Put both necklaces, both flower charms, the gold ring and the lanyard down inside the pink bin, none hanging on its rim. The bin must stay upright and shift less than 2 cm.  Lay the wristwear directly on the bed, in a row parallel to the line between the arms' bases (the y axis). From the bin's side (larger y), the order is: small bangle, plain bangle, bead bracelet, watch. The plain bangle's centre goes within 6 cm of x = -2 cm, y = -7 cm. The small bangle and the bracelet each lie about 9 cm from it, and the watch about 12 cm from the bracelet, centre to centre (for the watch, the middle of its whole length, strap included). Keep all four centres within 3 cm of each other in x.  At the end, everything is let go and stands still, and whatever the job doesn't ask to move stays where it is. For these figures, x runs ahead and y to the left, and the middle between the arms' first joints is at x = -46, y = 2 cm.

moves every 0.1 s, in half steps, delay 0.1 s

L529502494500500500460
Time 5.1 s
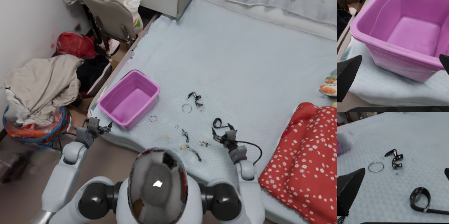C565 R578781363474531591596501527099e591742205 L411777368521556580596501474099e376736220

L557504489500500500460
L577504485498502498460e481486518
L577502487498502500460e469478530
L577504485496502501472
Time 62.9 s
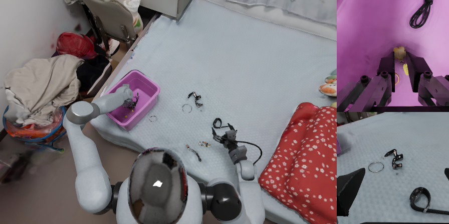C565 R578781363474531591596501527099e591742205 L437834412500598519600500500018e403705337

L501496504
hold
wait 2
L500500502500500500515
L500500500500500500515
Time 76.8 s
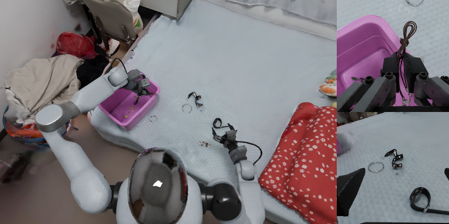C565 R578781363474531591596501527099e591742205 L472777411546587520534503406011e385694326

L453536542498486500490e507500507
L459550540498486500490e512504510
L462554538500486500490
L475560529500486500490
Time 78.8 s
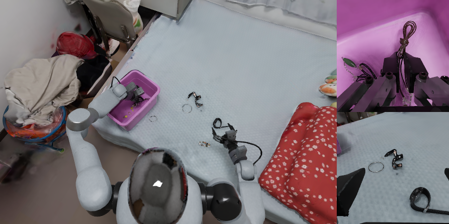C565 R578781363474531591596501527099e591742205 L459828426541586529554502416011e400718332

L504518499
L504516497
L504514497
L502514500
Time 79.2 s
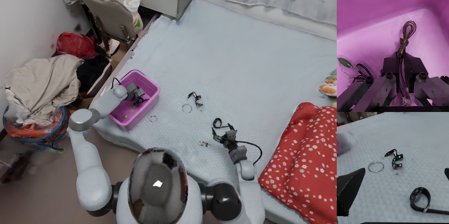C565 R578781363474531591596501527099e591742205 L459831426541586529554502416011e402719332

L504510499
L502506498
hold
hold
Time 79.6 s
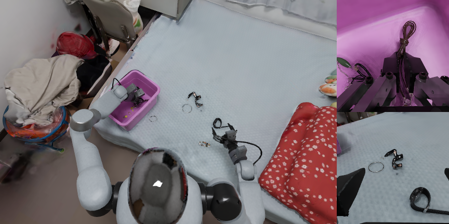C565 R578781363474531591596501527099e592742206 L459832426541586528554502416011e403720333

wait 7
R509524515489492496491 L502500500500500500514
R516550530478482492491 L502500500500500500514
R520544533473478489494 L500480500500500500512
R517538523471478487500 L500460500
R512526520475480488500 L499434506
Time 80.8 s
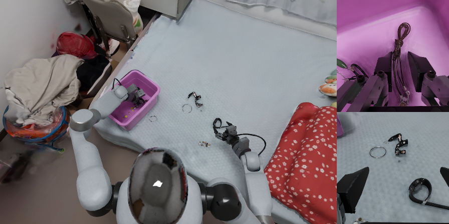C565 R580789367465547581592501539090e603740216 L460831425541587528553502415023e402719332

R509522517477482488500 L499422506
R508518511482486489500 L505428503
R506514511484486491500 L505430503
R505518507484486491500e547458556 L502426502
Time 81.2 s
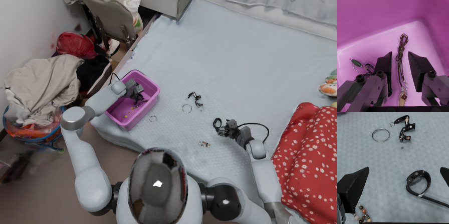C565 R581794370460561568586500550090e616734229 L459818426541587528553502415024e396711332

R508516511484486489500e550450560 L501418504
R507514505488490492500 L501440504
R505512507488490492500 L504444501
R505518505486488490500 L502434498
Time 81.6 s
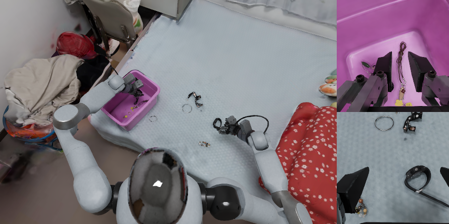C565 R582796371458570558582500558090e624727240 L459805426541587528553502415024e392705330

R508512511485486487500e533450565 L499418504
R505512505488490490500e528454550 L501438504
R507512507490490490500 L502442502
R507520505486488488500 L500434500
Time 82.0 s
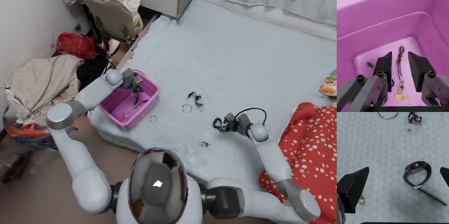C565 R583799373459578548576500565090e629720250 L460793426541587528553502415024e389698329

R508516509485488487500 L499418504
R506508511490492492500e505488540 L499440504e496454499
R506514511488486488500e502496553 L500470502e502462502
R512526512482480479500 L496488501
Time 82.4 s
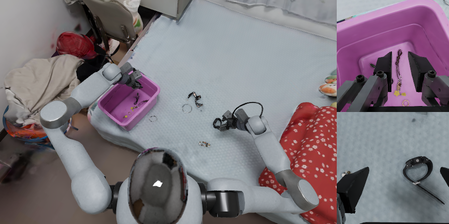C565 R584802374462585537570500571090e629720260 L460781426542586528553502416024e388692328

R508524521479478477500 L502490500
R506526521479478477500 L502488502
R511530524483478475500 L500492502e507476505
R511534524483478475500 L500494500e509472504
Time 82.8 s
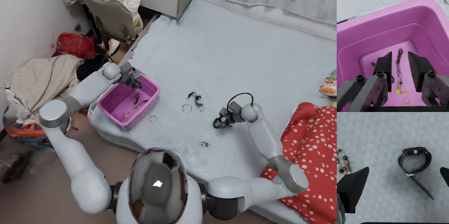C565 R587807377474595518557500582090e626723275 L460780426542587528553502415024e388689329

R505522515489488486500 L496496503
R503518514497496494500 L498496502
R510522510 L502496502
R502524510498498498500e492500522 Le509478504
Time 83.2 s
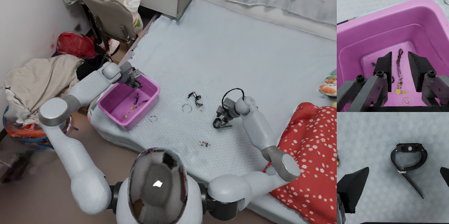C565 R588812380482598511551500586090e622725285 L459779426541587528553502415024e389686329

R506520509e494496522 Le511472506
R506516509497498496500 L496498503
R503514507
R500512508
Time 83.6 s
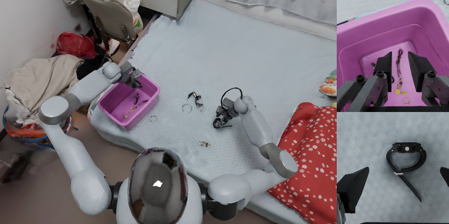C565 R589816382484598509550500587090e621725288 L460779426541587528553502415024e390683330

R503514506
R503512506500498498500 Le513474506
R501506504 Le513476506
L496500501
